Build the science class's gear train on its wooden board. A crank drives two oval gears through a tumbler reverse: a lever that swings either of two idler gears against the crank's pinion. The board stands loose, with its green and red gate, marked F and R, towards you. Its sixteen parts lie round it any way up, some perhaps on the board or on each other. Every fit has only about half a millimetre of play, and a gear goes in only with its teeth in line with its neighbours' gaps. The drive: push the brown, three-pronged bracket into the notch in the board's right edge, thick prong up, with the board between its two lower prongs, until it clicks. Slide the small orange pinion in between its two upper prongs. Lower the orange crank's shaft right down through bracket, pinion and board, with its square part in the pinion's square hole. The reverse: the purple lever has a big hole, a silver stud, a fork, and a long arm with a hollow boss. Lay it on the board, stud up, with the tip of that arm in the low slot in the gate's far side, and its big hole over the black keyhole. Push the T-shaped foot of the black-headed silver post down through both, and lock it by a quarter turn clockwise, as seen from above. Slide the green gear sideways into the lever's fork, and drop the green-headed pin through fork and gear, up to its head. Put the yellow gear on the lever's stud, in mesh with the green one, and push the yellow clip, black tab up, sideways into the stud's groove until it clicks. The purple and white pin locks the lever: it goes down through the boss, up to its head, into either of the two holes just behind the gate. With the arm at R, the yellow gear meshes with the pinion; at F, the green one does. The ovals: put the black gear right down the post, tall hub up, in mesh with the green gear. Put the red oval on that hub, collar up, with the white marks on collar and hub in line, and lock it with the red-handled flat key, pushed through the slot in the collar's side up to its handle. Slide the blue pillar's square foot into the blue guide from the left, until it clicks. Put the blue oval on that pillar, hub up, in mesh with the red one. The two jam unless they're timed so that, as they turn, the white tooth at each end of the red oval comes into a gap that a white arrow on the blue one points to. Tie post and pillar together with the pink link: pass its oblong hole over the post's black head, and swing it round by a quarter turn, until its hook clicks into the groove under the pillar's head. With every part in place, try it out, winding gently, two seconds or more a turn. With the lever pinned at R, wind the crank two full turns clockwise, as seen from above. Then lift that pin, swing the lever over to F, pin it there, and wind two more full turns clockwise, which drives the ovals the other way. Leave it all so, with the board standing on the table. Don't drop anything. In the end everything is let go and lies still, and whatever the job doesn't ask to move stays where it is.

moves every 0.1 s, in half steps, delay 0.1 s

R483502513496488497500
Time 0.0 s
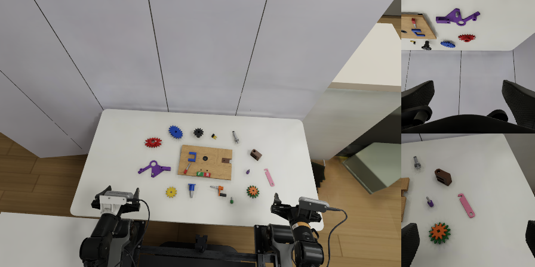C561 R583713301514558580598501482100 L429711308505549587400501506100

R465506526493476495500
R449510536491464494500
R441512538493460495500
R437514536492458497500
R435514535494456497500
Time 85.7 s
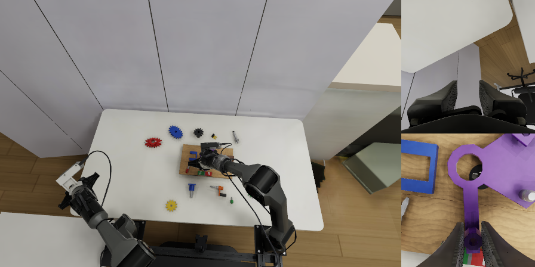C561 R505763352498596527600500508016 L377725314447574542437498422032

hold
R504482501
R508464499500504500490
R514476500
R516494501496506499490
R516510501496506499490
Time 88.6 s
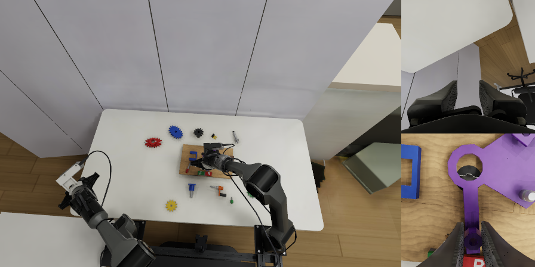C561 R508765353499596527600500504016 L377725314447574542437498422032

hold
R498506498
R498512498
R498512498
R500510498
R500506500
R500506500
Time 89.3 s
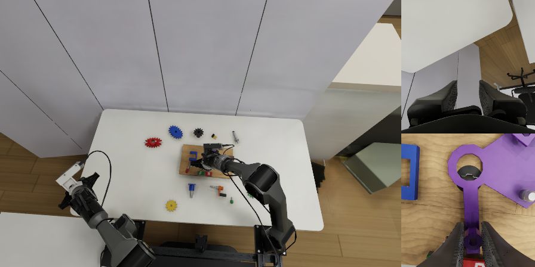C561 R508766353499596527600500504016 L377725314447574542437498422032

R500506498
R500506498
R498506498
R500506498
R500506498
R500506498
R500504498
R500504498
R500504498
hold
R501502494
R500500490
R500498488
R499498484500498500490
R499498482
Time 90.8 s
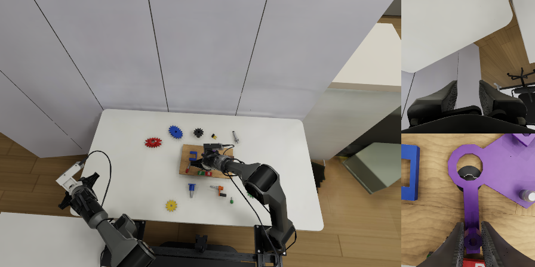C561 R508766353499596528600500504016 L377725314447574542437498422032

R500498478
R499498480
R499498480
R499498482
R499498482
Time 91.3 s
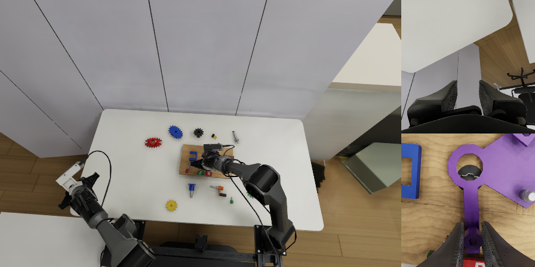C561 R508766352498596529600501505016 L377725314447574542437498422032

R499498482
R501498482
R501498484
R502498486
R502498490
R501498492
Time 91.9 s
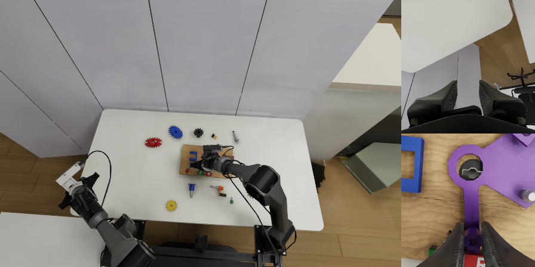C561 R508766351498596528600500506016 L377725314447574542437498422032

R503498494
R503498496
hold
hold
hold
hold
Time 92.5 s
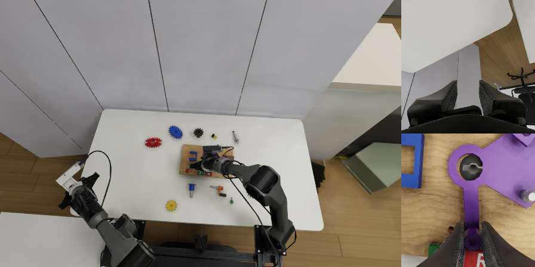C561 R508766350498596528600500506016 L377725314447574542437498422032

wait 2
R506496503
R508496501
R508496501
R503496505
R503496507
R501496506
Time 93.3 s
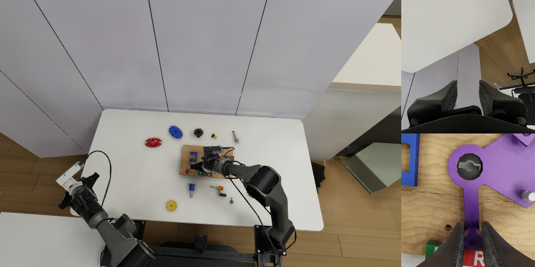C561 R509766349499596527600500505016 L377725314447574542437498422032

R501496506
R501496506
R499496504
R499496504
R497496504
R497496504
R497496504
R497496504
R497496504
R497498504
R497498504
R497498504
R498498502
R498498502
hold
hold
R498498502
R497498504
R497498504
R497498504
R497498504
R497498504
R497498504
R497498504
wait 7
R500500500500500500514
R500500500500500500512
R500500500500500500509
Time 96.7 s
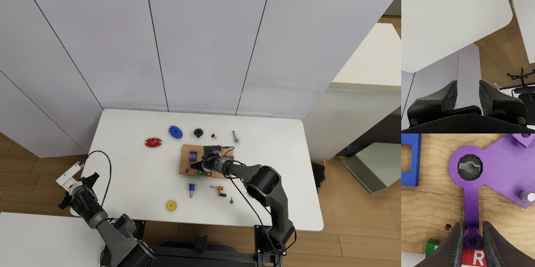C561 R508766350498596528600500505022 L377725314447574542437498422032

R503504496
R503504496
R503504496
R503504496
R503504496
R503504496
R503504496
R503504496
R501502496
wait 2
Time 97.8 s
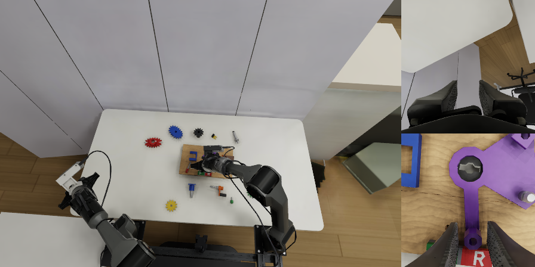C561 R508766350498596528600500505027 L377725314447574542437498422032

R500486498
R500472498
R515454509498500498500
R525440522497500495500
R537452545495500495500
R546470561495500495500
R553486568493498495500
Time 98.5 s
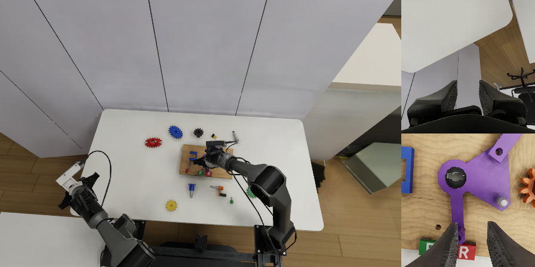C561 R513759353502597525600497505027 L377725314447574542437498422032

R538494551495498495500
R538500549493496495500
R541502554492496497500
R546500563492494499500
R538500551494496499500
